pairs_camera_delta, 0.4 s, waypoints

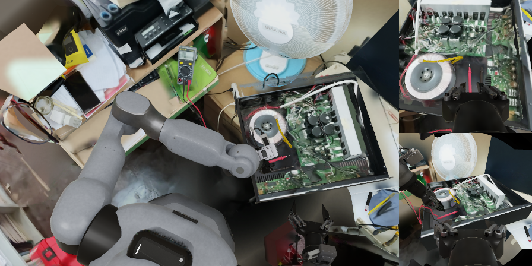R 356 230 1081, 15 -64 76, 99 15 -7, 90. L 265 100 1217, 49 7 87, 30 92 -25, 29. Camera 1255, 0 -24 -97

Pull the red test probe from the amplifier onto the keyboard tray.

L: position x=+21 y=+2 z=+47 rotation rx=+0.2 ry=-0.6 rz=+0.1 grip=-3
